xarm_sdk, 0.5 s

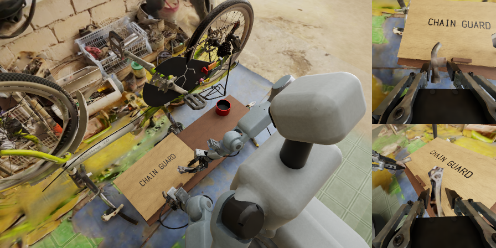R 344 74 223, 32 65 -68, 82 -55 -14, 41. L 293 251 220, 57 9 -82, 16 -99 0, 37. Camera -18 423 1436, 41 -36 -84, -67 -74 0
right.set_servo_cartesian([343.7, 74.0, 223.0, -168.5, -45.8, 47.8])
right.set_gripper_position(348)
left.set_servo_cartesian([292.7, 251.4, 220.1, -179.9, -35.1, 9.2])
left.set_gripper_position(307)

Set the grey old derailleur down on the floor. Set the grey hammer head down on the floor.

right.set_servo_cartesian([285.0, 46.3, 225.3, -161.8, -51.1, 47.7])
right.set_gripper_position(0)
left.set_servo_cartesian([240.0, 235.3, 218.9, -179.9, -35.0, -4.9])
left.set_gripper_position(0)
